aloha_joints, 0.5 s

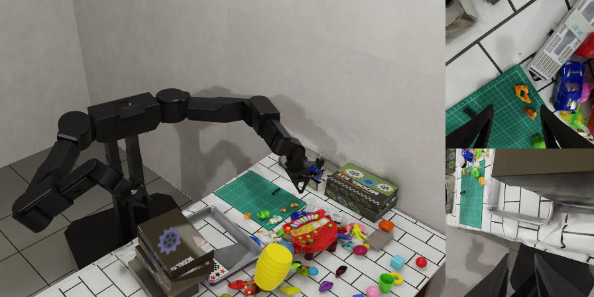R joints -69 39 50 -122 -107 -62 65, 515 -81 156, 22 64 -74, 28 -77 -58, 29. L joints 91 -51 -87 65 114 86 -58, 636 479 85, 14 9 -99, 94 -32 10, 54. Torso joints 160. Base. Camera 1720 -464 1225, -72 41 -56, 49 87 0
[1.596, -0.883, -1.520, 1.141, 1.982, 1.495, -1.016, 0.54, -1.196, 0.681, 0.872, -2.137, -1.872, -1.083, 1.131, 0.29, 0.160, 0.000, 0.000, 0.000]

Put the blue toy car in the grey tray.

[1.596, -0.883, -1.520, 1.141, 1.982, 1.495, -1.016, 0.54, -1.196, 0.681, 0.872, -2.137, -1.872, -1.083, 1.131, 0.30, 0.160, 0.024, -0.004, -0.019]
